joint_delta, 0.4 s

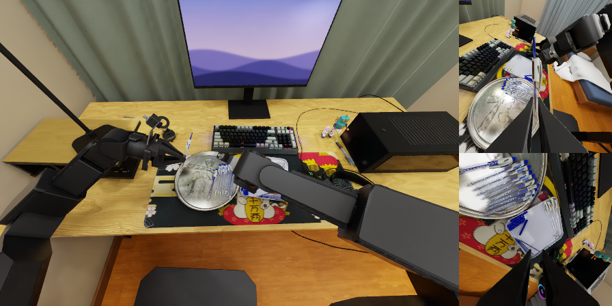R joints -123 47 118 -113 -83 -3 79, 550 -233 133, 40 -20 -89, 78 -44 45, 17. L joints 73 -30 -55 94 107 -10 -59, 560 -13 197, 0 -93 -38, -92 -15 37, 7. Torso joints 197. Base. Camera 298 -163 594, 58 2 -81, 3 -100 0

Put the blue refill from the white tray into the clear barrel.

R459500500457588571485501 L500500500500500500500493 B500500500
